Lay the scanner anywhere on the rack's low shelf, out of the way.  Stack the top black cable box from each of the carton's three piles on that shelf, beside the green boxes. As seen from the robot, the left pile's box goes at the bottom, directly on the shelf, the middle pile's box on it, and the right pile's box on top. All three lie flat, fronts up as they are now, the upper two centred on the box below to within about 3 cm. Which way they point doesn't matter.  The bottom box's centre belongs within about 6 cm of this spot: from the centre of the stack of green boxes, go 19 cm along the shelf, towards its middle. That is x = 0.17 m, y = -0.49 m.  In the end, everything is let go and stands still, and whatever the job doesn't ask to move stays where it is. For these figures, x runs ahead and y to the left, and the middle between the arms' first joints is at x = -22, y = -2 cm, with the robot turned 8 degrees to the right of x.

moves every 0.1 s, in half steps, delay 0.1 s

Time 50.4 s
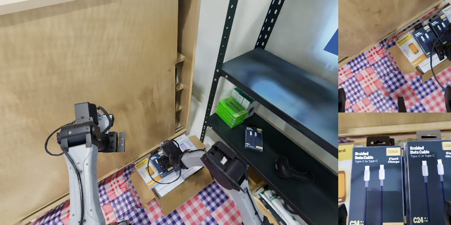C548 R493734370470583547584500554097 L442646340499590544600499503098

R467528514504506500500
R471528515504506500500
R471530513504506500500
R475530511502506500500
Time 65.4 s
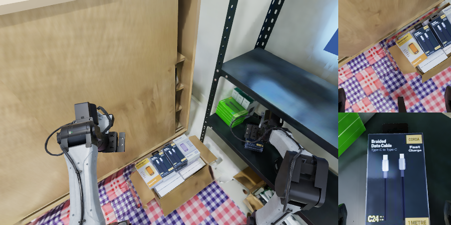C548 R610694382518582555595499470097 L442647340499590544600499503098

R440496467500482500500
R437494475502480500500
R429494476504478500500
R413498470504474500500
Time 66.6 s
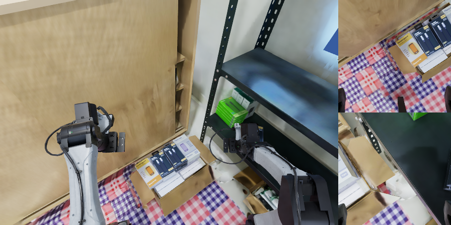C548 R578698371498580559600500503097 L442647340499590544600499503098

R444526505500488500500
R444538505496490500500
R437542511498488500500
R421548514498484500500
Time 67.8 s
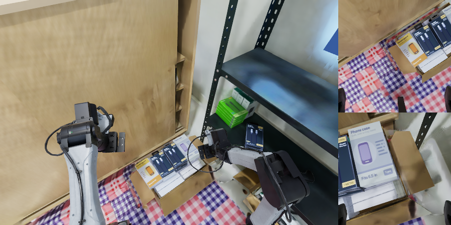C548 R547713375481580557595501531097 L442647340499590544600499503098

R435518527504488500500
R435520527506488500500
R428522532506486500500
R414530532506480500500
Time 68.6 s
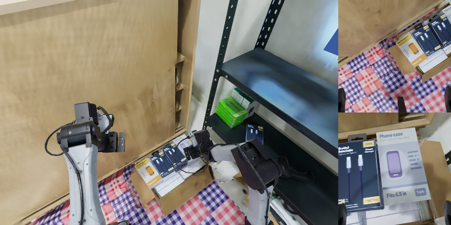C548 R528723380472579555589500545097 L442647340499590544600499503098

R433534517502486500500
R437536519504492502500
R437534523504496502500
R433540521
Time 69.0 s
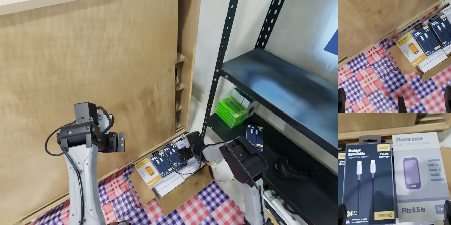C548 R519730382469579553586500551097 L442647340499590544600499503098

R443540515
R457526516
R467520516504504502500
R469518518504506502500
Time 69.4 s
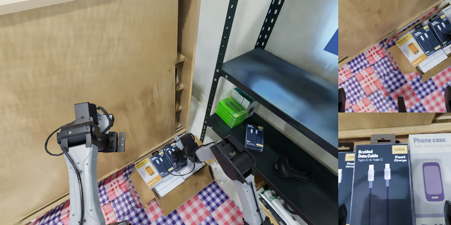C548 R512736382467579551584500554097 L442647340499590544600499503098

R469520516504504500500
R471520513
R473518513
R473516515504504500500
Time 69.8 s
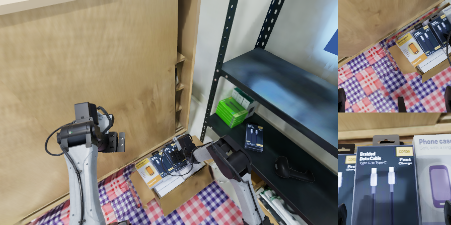C548 R509739383467579552584500554097 L442647340499590544600499503098

R473516515504506500500
R473516513504504500500
R477510511
R483506511
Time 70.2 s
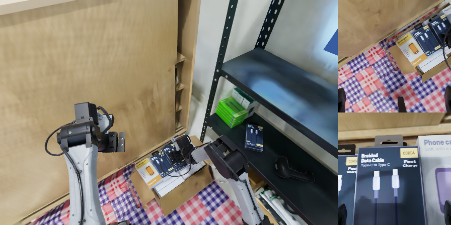C548 R507741384467579552584500554097 L442647340499590544600499503098

R485504511
R485504511
R485504511
R485504511
R485504511
R488504507
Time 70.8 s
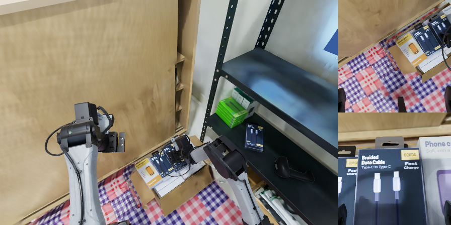C548 R506741384467578553585500553097 L442647340499590544600499503098

R494502504
hold
hold
hold
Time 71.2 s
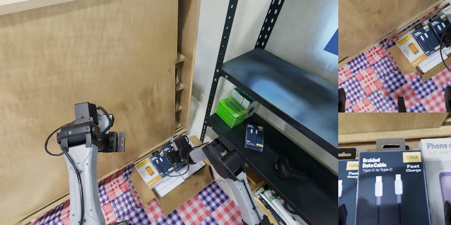C548 R505741385468578553585499553097 L442647340499590544600499503098

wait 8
R496504500
R492508502
R492516502
R496520500
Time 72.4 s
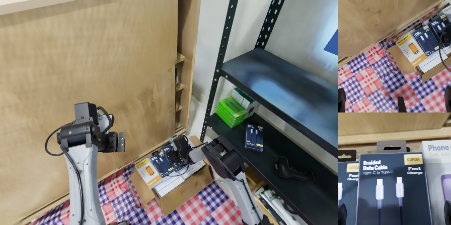C548 R504742385468578554585499552097 L442647340499590544600499503098

R500522498
R502522498
R500520498
R500518500
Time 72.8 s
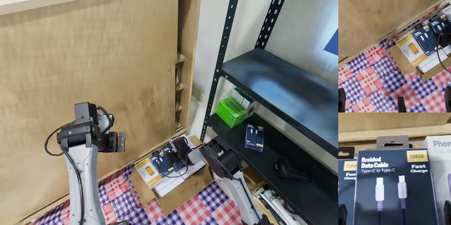C548 R504746385468578554585499552097 L442647340499590544600499503098

R500516500
R502516500
R502514500
R502510498
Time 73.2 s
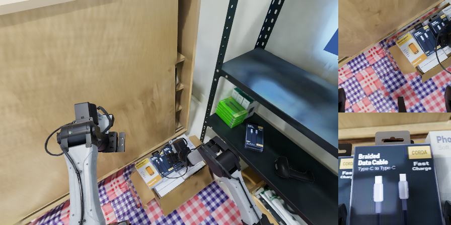C548 R504748385468578554585499552097 L442647340499590544600499503098

R502504500
hold
hold
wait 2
R502500500500500500460
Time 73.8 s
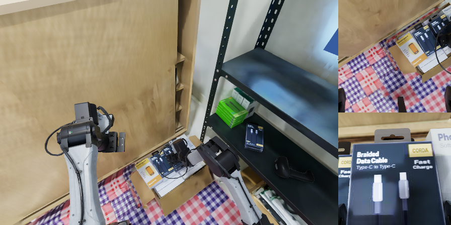C548 R504749385468578554585499552097 L442647340499590544600499503098

R500500500500500500460
R500500498498500500460
R500500500500500500460
R500500500500500500460
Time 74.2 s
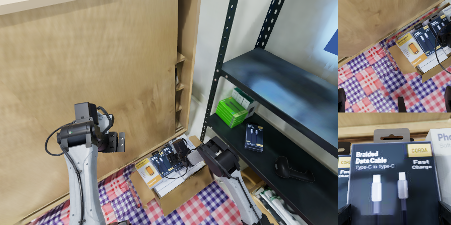C548 R504749385468578554585499552083 L442647340499590544600499503098

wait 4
R492478496
R484456493
R480412493
R478368493
R494334504508504508490
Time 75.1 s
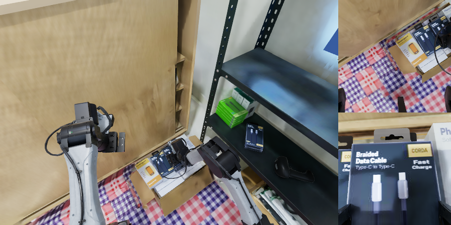C548 R504747382471582550585498552083 L442647340499590544600499503098

R495354518513504511490
R515358515511510511490
R554380495504516504490
R581372488504524502490
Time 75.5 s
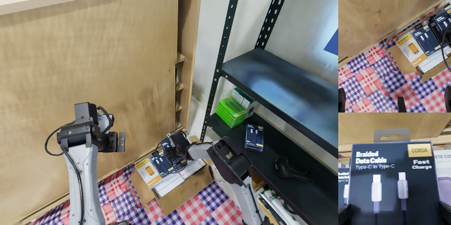C548 R503728382470580552586499551083 L442647340499590544600499503098

R601362491508530504490
R610366494510532504490
R621388484508532504490
R627406476504532502490
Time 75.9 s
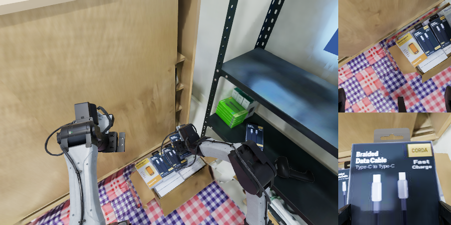C548 R516709380476579557592499540083 L442647340499590544600499503098

R619430474502530500490
R605444475504526502490
R597454475504522502490
R573470476502516500490
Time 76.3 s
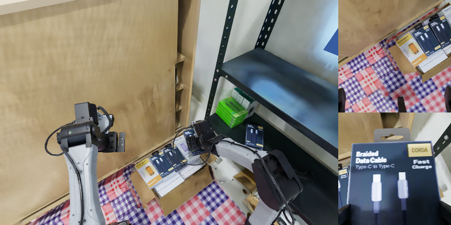C548 R533698378484578560597499526083 L442647340499590544600499503098

R573472478502516500490
R580474472502516500490
R596474467502518500490
R573476474504514500490
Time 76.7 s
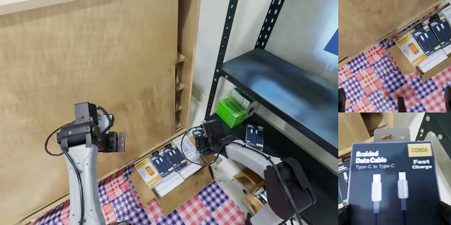C548 R545695375490579561598499517083 L442647340499590544600499503098

R569480473502512500490
R576486470500512500490
R592486465500514500490
R566484471502508500490
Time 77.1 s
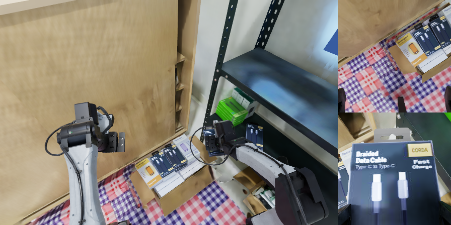C548 R557692373496578562600499507083 L442647340499590544600499503098

R563486475502508500490
R569492475500508500490
R587494474498512500490
R561494477500506500490
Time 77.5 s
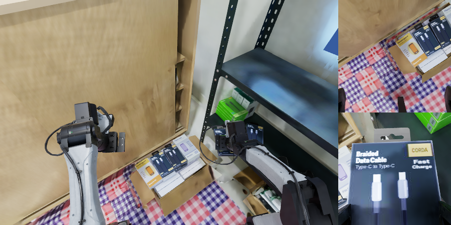C548 R569690372502578563600499498083 L442647340499590544600499503098

R559494485500506502490
R565498489500506502490
R582496494500512502490
R556496495
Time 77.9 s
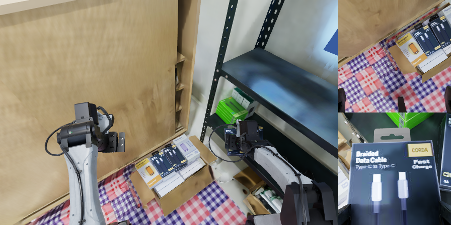C548 R581690371507578562599499489083 L442647340499590544600499503098

R552498509502504500490
R557500523502506500490
R572498534502510500490
R553490529504506500490
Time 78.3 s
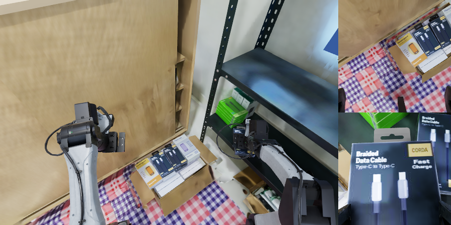C548 R592692373512579560598499482083 L442647340499590544600499503098

R548488536506506500490
R552490545506508502490
R565494553504510502490
R550492539504508500490
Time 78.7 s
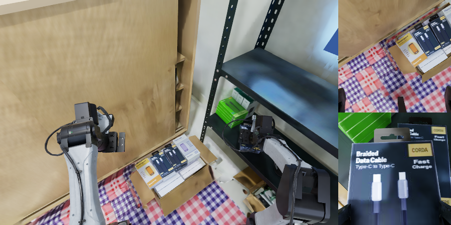C548 R601693379516579559597499475083 L442647340499590544600499503098

R548494538504508500490
R550496541506508500490
R556498543506510500490
R539496526504506500490
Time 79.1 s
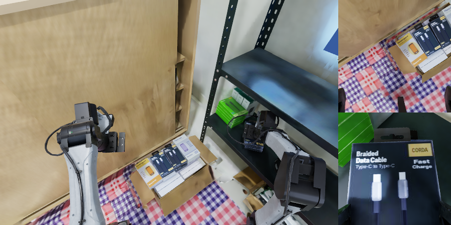C548 R609695386520579558595499469083 L442647340499590544600499503098

R527502519
R523504519504502500490
R523512517
R517506511
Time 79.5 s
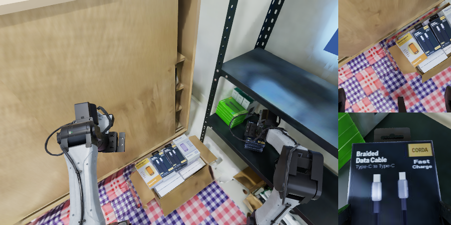C548 R613697389521579558594499467083 L442647340499590544600499503098

R514502509
R510498508
R510502508
R510508504
